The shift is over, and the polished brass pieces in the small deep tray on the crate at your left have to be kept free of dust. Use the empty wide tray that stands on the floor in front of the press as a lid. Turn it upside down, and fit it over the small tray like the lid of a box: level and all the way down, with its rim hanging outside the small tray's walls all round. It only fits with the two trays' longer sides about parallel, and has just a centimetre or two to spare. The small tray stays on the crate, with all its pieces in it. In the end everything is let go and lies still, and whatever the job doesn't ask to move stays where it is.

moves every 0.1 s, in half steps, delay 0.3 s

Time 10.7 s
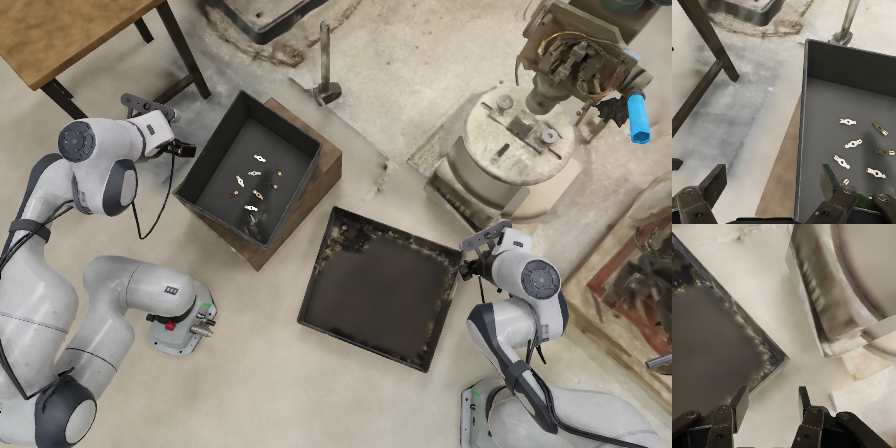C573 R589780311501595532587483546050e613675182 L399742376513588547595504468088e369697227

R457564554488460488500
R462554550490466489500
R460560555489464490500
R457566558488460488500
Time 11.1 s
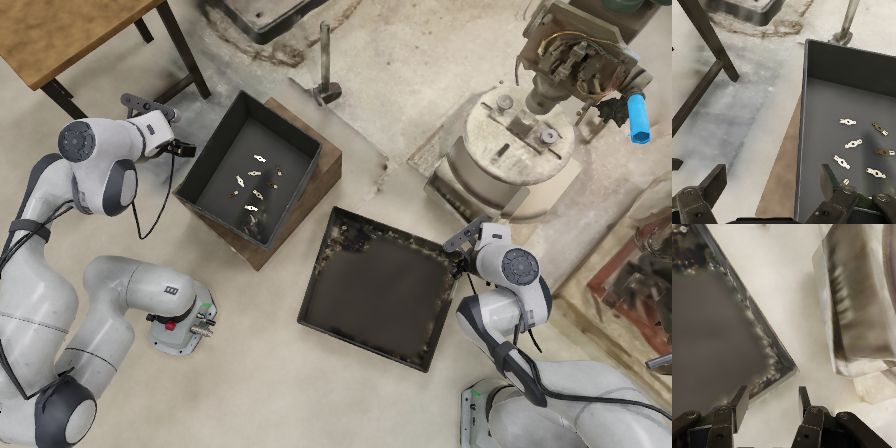C573 R584787314502596528578481560050e612670194 L399742376513588547595504468088e369697227

R463554551490466489500
R460560555490464489500
R461558552490466489500
R464554550491466491500
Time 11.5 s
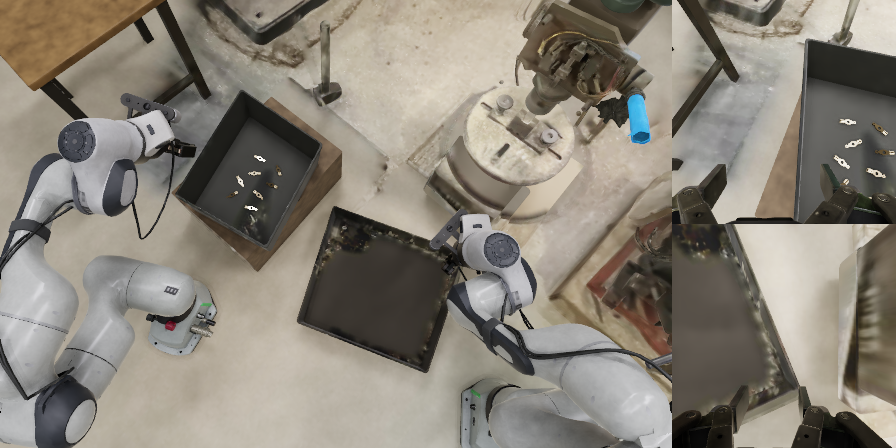C573 R580796320502597523565481573050e609668211 L399742376513588547595504468088e369697227

R467548547492470493500
R472542543493474495500
R476534538495478494500
R480526532496482495500
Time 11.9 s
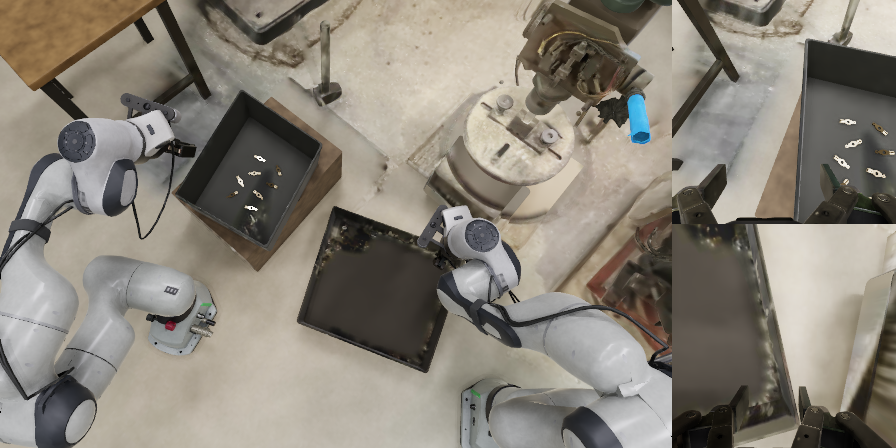C573 R576804325504598518552482583050e606668225 L399742376513588547595504468088e369697227

R483520528498484496500
R486512522498488496500
R488510521498488496500
R487510519498488496500
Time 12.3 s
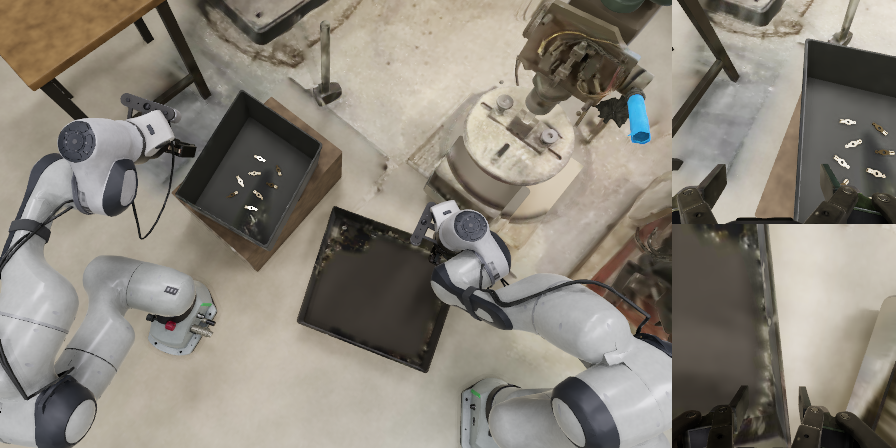C573 R573809328504599516544484589050e605670235 L399742376513588547595504468088e369697227

R487512519498488496500
R487514519498488496500
R488510517498490496500
R492506515499492498500
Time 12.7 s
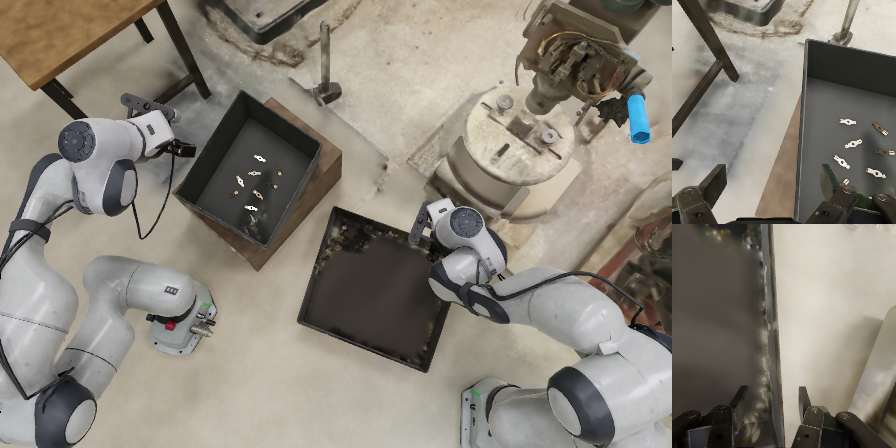C573 R572811330505599515539484591050e604670238 L399742376513588547595504468088e369697227

R493502512
R494500512
R494498510
R495498509
